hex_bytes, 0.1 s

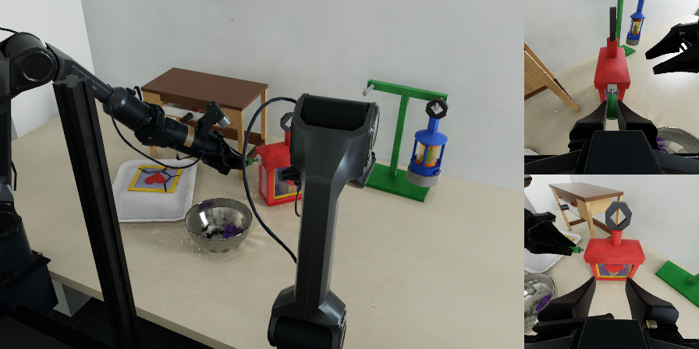R 90 570 902, -30 53 79, 94 1 35, 49. L -48 586 957, 77 56 31, 36 1 -93, 15. Camera 706, 0 54 84, 100 0 0

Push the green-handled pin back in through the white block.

8008008008008008007FE8117FF819800800800FFF
